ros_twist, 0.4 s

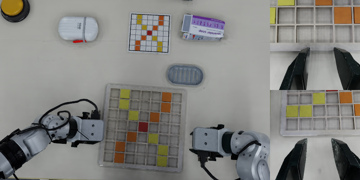R 154 -130 59, 3 63 -78, 99 -9 -4, 35. L 182 115 21, -6 -58 -81, -100 9 0, 33. Camera 141 3 864, 18 2 -98, -1 -100 -2

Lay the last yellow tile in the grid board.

right_twist: {linear: {x: 0.017, y: -0.031, z: -0.003}, angular: {x: 0.08, y: -0.03, z: 0.00}}
right_gripper: {position: 0.034}
left_twist: {linear: {x: 0.010, y: 0.089, z: 0.076}, angular: {x: -0.20, y: 0.01, z: -0.02}}
left_gripper: {position: 0.034}
